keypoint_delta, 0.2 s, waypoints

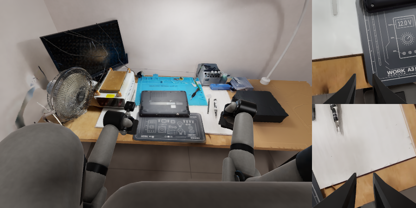R 355 625 462, 17 91 39, 92 0 -39, 22. L -123 624 447, 10 87 49, 98 0 -20, 22. Base. Camera 689, 0 72 70, 100 0 0

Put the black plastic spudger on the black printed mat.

R498501500507499499499499502 L501500500493501501502500499 B510500502
